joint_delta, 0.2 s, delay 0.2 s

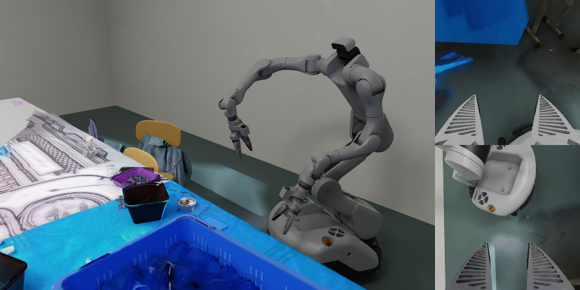R joints 38 -44 -120 -78 18 -8 78, 429 -274 -16, -36 -3 -93, 87 35 -34, 79. L joints 68 -1 0 -101 -1 53 -1, 425 208 -239, 49 -4 -87, -1 -100 4, 119. Base. Camera 1230 1747 826, -28 -90 -34, -96 29 0

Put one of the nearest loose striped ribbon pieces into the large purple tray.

R623710234717633939491490 B500500500
